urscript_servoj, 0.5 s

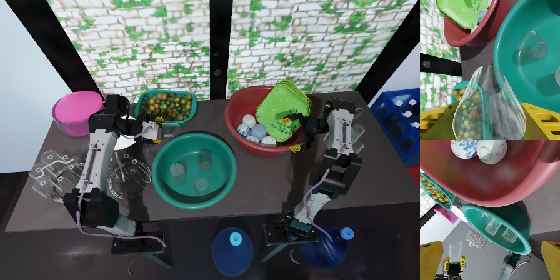R joints -24 100 96 -89 -46 36, 326 -324 242, 26 67 -70, -79 -26 -55, 93. L joints -3 87 94 -66 43 101, 340 181 311, 35 -69 -63, -77 18 -62, 52. Camera -197 4 995, 57 -1 -82, -6 -100 -3
servoj([-0.4174, 1.7377, 1.6682, -1.5528, -0.7955, 0.6332]) # right
rq_move(2) # right
servoj([-0.0489, 1.5223, 1.6397, -1.1483, 0.7459, 1.7638]) # left
rq_move(113) # left

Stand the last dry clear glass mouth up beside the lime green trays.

servoj([-0.2293, 1.8372, 1.6784, -1.5765, -1.0859, 0.8588]) # right
rq_move(0) # right
servoj([-0.2325, 1.5942, 1.5517, -0.8736, 0.9322, 1.7831]) # left
rq_move(223) # left
